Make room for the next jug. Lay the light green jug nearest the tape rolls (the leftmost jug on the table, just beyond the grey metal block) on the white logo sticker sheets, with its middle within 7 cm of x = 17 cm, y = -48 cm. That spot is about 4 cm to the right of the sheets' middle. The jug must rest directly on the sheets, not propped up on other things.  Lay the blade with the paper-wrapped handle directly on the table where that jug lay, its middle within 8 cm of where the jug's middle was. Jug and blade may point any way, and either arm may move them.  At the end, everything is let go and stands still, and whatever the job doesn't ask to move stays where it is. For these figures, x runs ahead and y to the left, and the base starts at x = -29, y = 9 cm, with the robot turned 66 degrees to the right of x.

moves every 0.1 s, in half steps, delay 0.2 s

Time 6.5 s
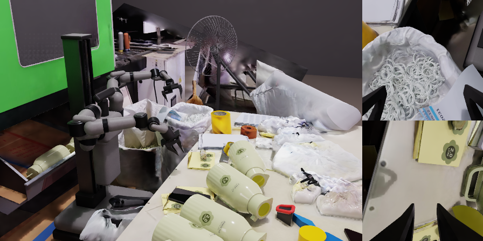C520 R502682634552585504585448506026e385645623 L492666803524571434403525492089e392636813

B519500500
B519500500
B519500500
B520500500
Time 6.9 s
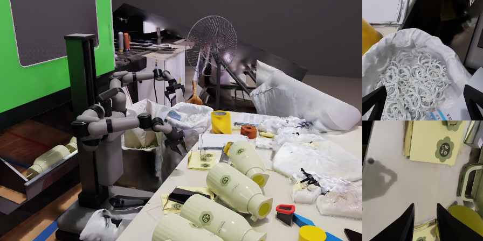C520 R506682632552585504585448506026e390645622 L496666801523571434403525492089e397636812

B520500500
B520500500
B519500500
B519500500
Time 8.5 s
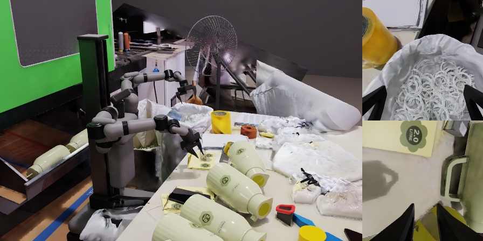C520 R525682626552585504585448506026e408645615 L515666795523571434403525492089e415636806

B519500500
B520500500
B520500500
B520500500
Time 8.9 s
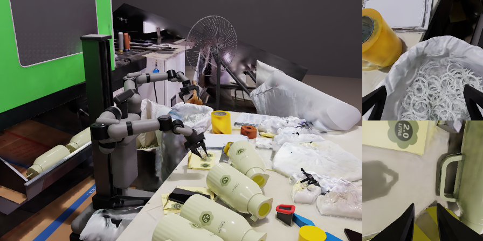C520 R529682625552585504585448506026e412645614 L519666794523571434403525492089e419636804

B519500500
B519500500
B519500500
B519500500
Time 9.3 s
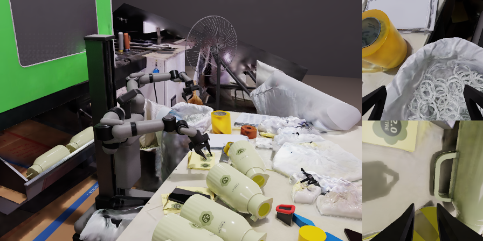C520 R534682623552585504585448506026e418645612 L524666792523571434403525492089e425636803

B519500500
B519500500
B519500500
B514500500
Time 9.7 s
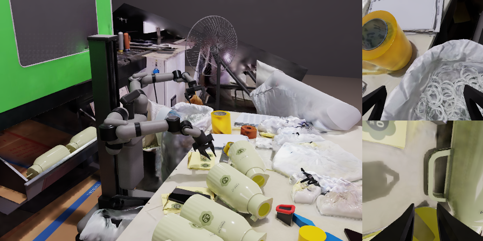C520 R538682621552585504585448506026e422645611 L529666790523571434403525492089e429636801

B509500500
hold
hold
hold
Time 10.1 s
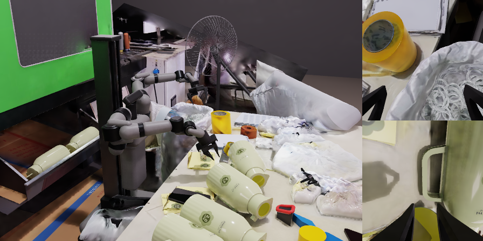C520 R541682620552585504585448506026e425645610 L532666790523571434403525492089e432636800

hold
R513520496
R525540492498502501500
R534562493
R535568499
R530562496503502503500
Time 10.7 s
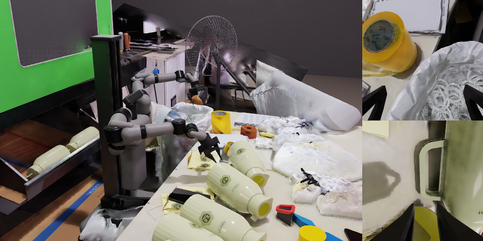C520 R546687618553585502585447507026e428647609 L532666789523571434403525492089e432636800

R525554500
R522542503
R520538504
R515534501
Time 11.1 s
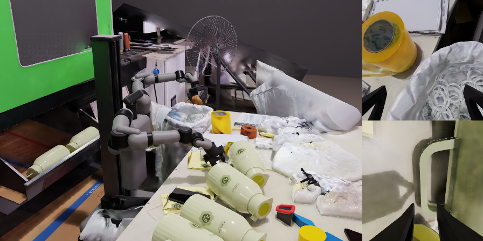C520 R552697617552585503585448506026e435652608 L532666789523571434403525492089e432636800

R509524501
R507518502
R507516502
R507520502
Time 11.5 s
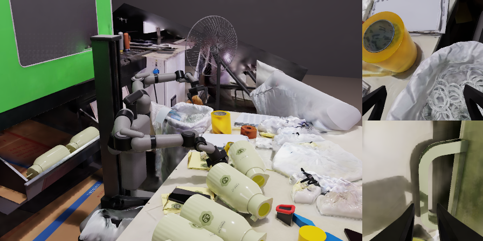C520 R554701617552585503585448505026e437654608 L532666789523571434403525492089e432636800

R505518503
R505518503
R505516503
R507516502
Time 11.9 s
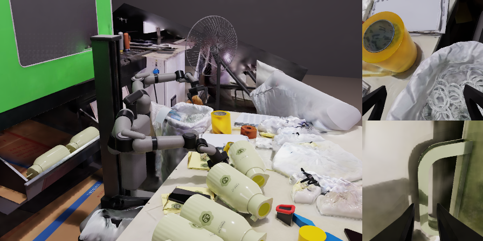C520 R555703618552585503585448505026e439655608 L532666789523571434403525492089e432636800

R504514501
R503510501
R501506502
R499506503
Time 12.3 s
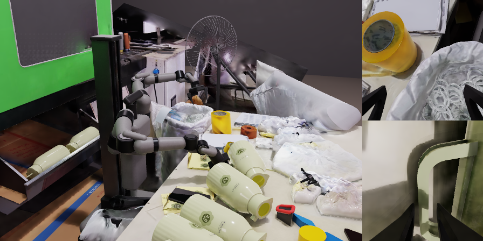C520 R556705618552585503585448505026e440656608 L532666789523571434403525492089e432636800

R498506501
R498504501
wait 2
R500502500500500500473
R500502500500500500473
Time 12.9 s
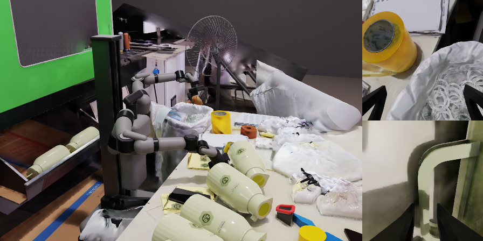C520 R556705618552585503585448505020e440656608 L532666789523571434403525492089e432636800

R501502502500500500487
R498502501501500502490
R498502501500500500490
R499502503500500500490
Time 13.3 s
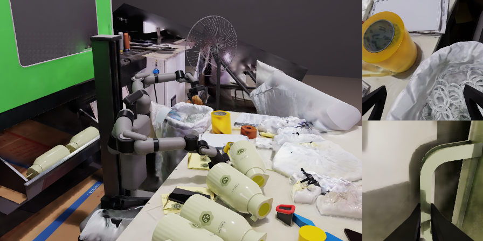C520 R556705618552585503585448505011e440656608 L532666789523571434403525492089e432636800

R500482500
R500464500
R499428503
R503392501
R511386501498500494490
R509408501498498494490
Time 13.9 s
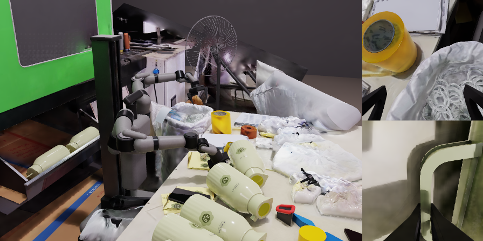C520 R555695617550587503587450504011e439654609 L532666789523571434403525492089e432636800

R502458508
R501484508
R502486506
R502486506
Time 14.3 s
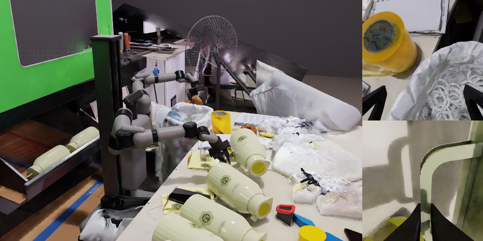C520 R555688617550586502586450505011e439651610 L532666789523571434403525492089e432636800

R502486506
R502486506
R501488504
R503490503
R503492501
R501496502
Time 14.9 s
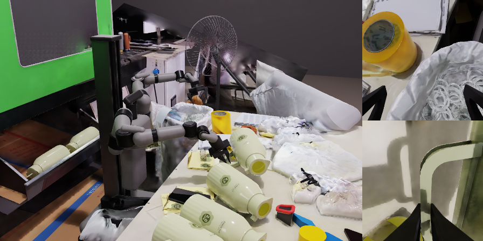C520 R555687617551586503586449505011e439651610 L532666789523571434403525492089e432636800

R500496500
R500496500
R501494497
R501494497
R500496500
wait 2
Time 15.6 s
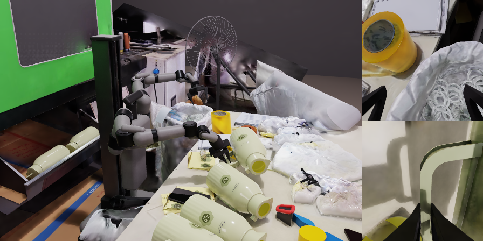C520 R556687618551586503586449505011e439650610 L532666789523571434403525492089e432636800

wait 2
R499486511500498500490
R497474524500494500490
R493452551499486498490
R491436575499480498490
R489448583499476498490
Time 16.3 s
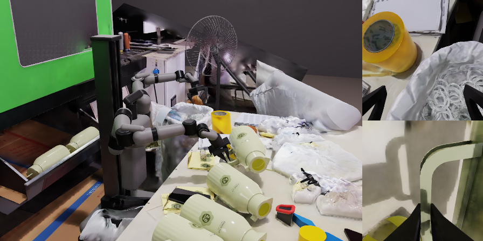C520 R555683621550586505586450508011e439649611 L532666789523571434403525492089e432636800

R490468579499478498490
R489486575501478502490
R491496551499486503490
R492500553500486500490
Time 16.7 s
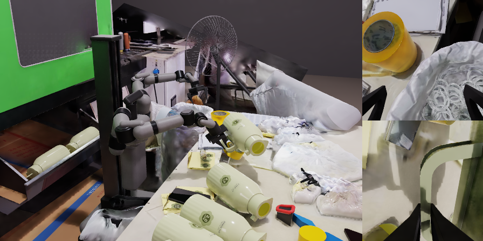C520 R553675637550586513583448521011e439646612 L532666789523571434403525492089e432636800

R491502564500482500490
R489506577500478500490
R494504559500484500490
R493504557500484500490
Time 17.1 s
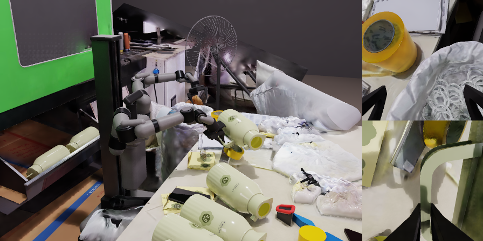C520 R551675648548586517581449530011e440646612 L532666789523571434403525492089e432636800

R491504562500482500490
R487506578500478500490
R491506562502482499490
R493506557502484499490
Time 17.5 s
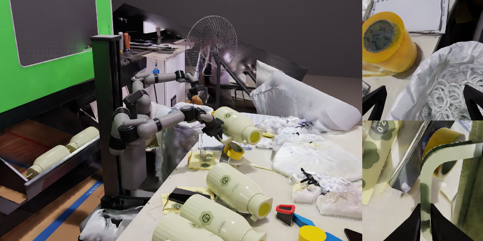C520 R549675660545586523577449540011e443646613 L532666789523571434403525492089e432636800

R491506564500482500490
R489506577500478500490
R491506562500482500490
R490506560500484500490
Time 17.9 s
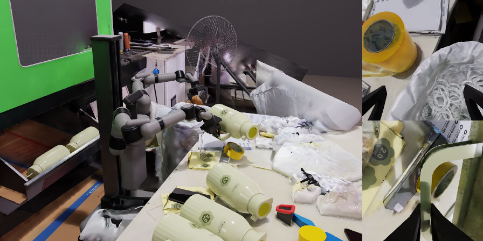C520 R547675674542586529570449549011e447647615 L532666789523571434403525492089e432636800

R489508564501482502490
R487508576501478502490
R490506558500482500490
R490508554500484500490
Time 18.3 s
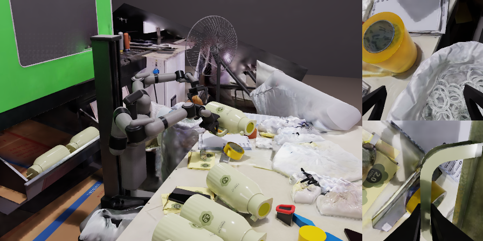C520 R545675684539586533565449556011e451648616 L532666789523571434403525493089e432636800

R489512563500482500490
R488516573498478501490
R490512558500482500490
R493536538501490502490
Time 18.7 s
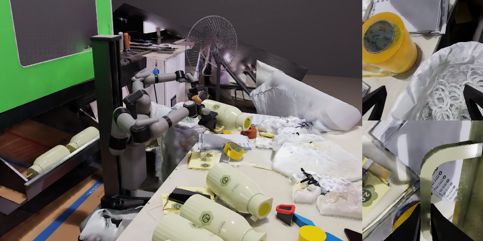C520 R542677698534586539556449565011e456649619 L532666789523571434403525493089e432636800

R499560528500494500490
R497572530500492500490
R495572523501494504490
R497556511
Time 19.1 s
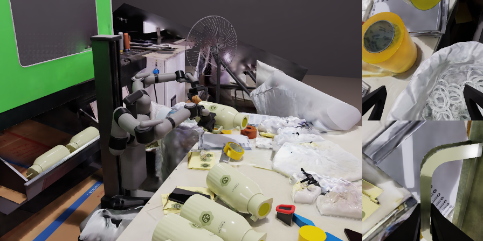C520 R542687703531586539553450568011e460652620 L532666789523571434403525492089e432636800

R503544501
R501542502
R501536502
R501528502
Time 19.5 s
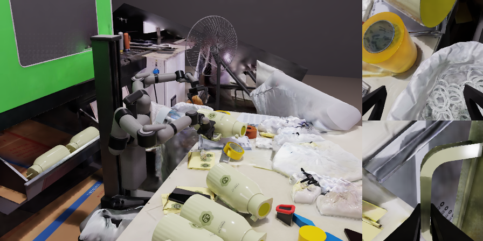C520 R542695704531586540553450568011e461655620 L532666789523571434403525492089e432636800

R501522502
R499520503
R499518503
R501518502
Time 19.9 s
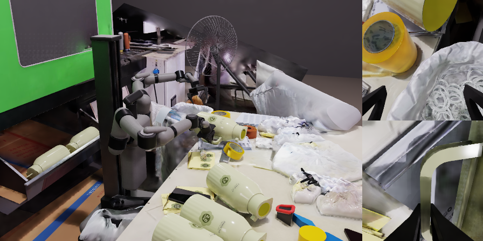C520 R542699704531586540553450568011e461657620 L532666789523571434403525492089e432636800

R501518502
R501518502
R499514503
R499514503
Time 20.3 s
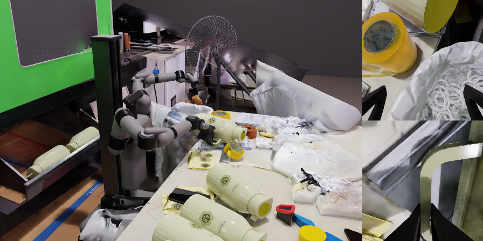C520 R542700704531586540553449568011e461658620 L532666789523571434403525492089e432636800

R499512503e503514497
R499510503
R498512501
R498510501
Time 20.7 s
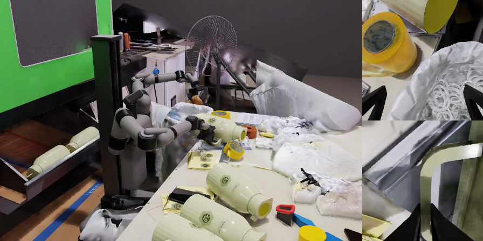C520 R542700704532586541552448568011e461658620 L532666789523571434403525492089e432636800

R498510501
R498510501
R498510501
R496510501
R498508501
R498506501
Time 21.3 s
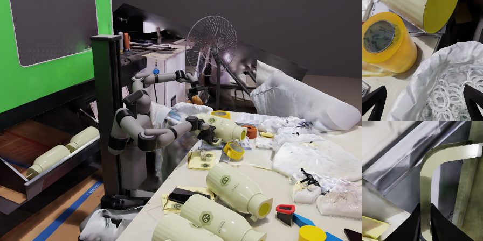C520 R542700704532585541552448568011e462659619 L532666789523571434403525493089e432636800

R498506501
R497506499
R497506499
R497506499
R498506501
R497506499
R497506499
R497506499
R497506499
R498506501500500500517
R498506501500500500517
R497506499500500500515
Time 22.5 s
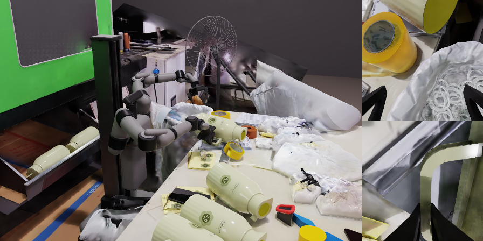C520 R542700704532585541552448568018e462659619 L532666789523571434403525493089e432636800

hold
hold
hold
hold
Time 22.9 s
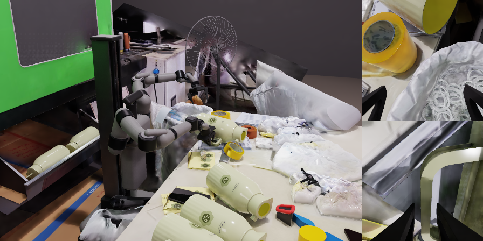C520 R542701705532585541552448568026e461659619 L532666789523571434403525493089e432636800

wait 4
R494488496
R490476489
R483456480
R486440471
R486424463499506498533
R481426456498508501533
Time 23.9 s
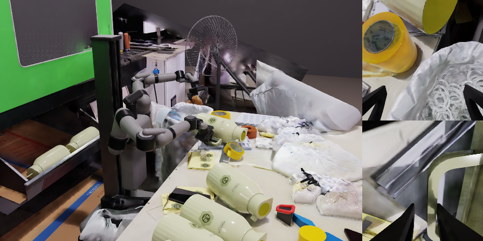C520 R538696702530586541553449568026e458657618 L532666789523571434403525493089e432636800

R485446454498520507521
R492464456497532511500
R494478462496534514500
R492482463494532515500
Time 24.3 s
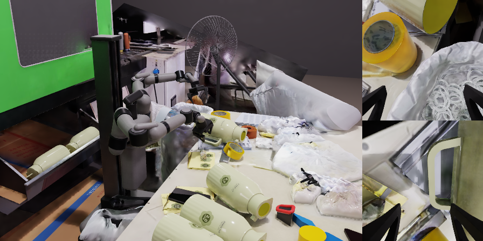C520 R535687694530588537564453560059e452650616 L532666789523571434403525493089e432636800

R491482461496534514500
R489480461496534514500
R489480461496534514500
R492482463496534514500
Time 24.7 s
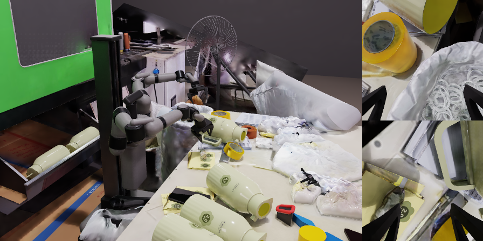C520 R532686686526593526584465542059e448645617 L532666789523571434403525493089e432636800

R492482463496534514500
R492482463497534516500
R494480462498534513500
R496480468497530511500
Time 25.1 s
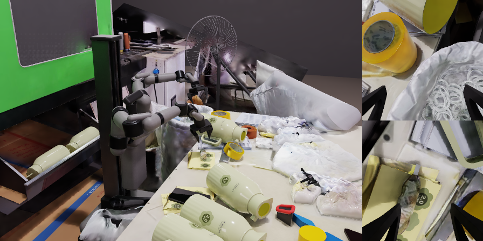C520 R530685679520596519594475524059e446641618 L532666789523571434403525493089e432636800

R495484478499520509500
R498484482498518507500
R498486486500516506500
R498486488499514504500
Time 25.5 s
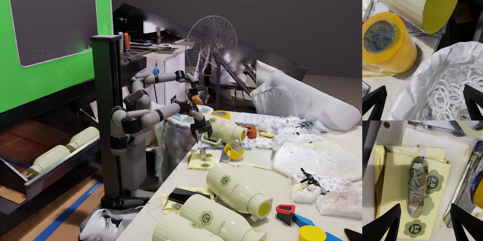C520 R529684672515598514599484506059e445638620 L532666789523571434403525493089e432636800

R499486490499510503500
R499486492499510503500
R501486496501506502500e494482513
R501488497501506502500e492480515
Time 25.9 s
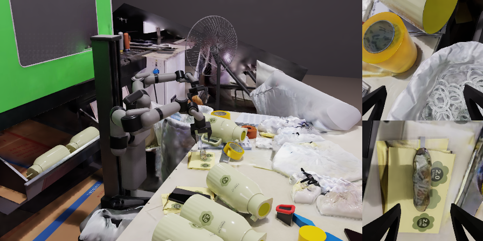C520 R528684670512599512599488499059e444637621 L532666789523571434403525493089e432636800

R503484495500508500500
R505482496499508498500
R506486498
R505490503
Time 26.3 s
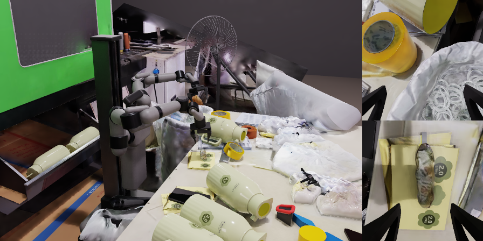C520 R527683669511599511599490494059e444635622 L532666789523571434403525493089e432636800

R505490503
R505488503
R504488501
R505488503
R504488501
R504488501
R503488503
R504488501
R504488501
R503490503
R503490503
R504516505
R507544508
R506558513501498497500
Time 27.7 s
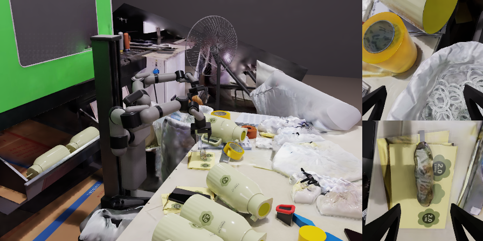C520 R527684669511599511599490493059e444635622 L532666789523571434403525493089e432636800

R508552512
R509536510
R511526507
R508516506
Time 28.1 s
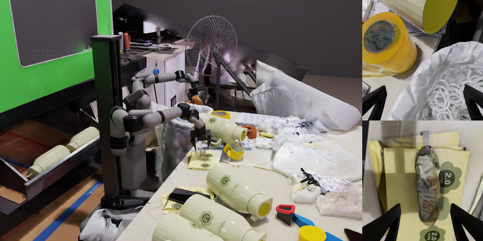C520 R528697670510599511599491494059e447639621 L532666789523571434403525493089e432636800

R510510505
R510508505
R509510503
R508506504
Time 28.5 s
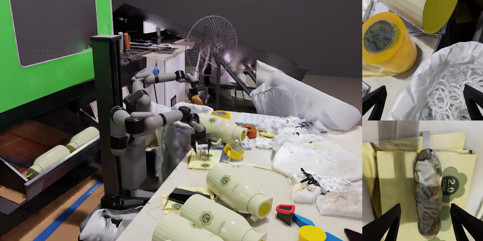C520 R528700671510599511599490494059e448641621 L532666789523571434403525493089e432636800

R509502503
R509502503
R509504503
R509504503
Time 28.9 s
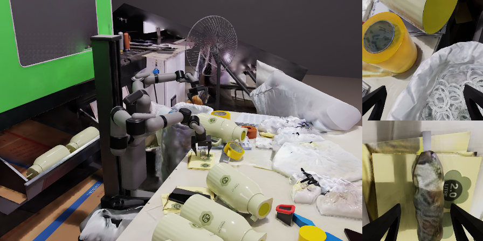C520 R528703671510599511599491494059e449642620 L532666789523571434403525493089e432636800

R509498503
R509494501
R509492501
R509492501
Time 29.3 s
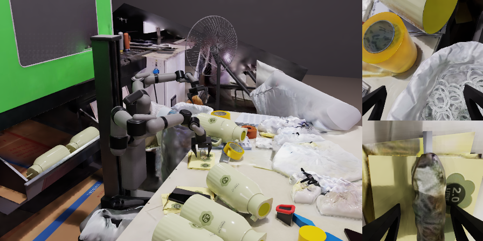C520 R528705671510599512599491494059e450643620 L532666789523571434403525493089e432636800

R507492502
R507492502
R507492502
R507492502
R507492502
R504496501
R503496501
R503496501
R503496501
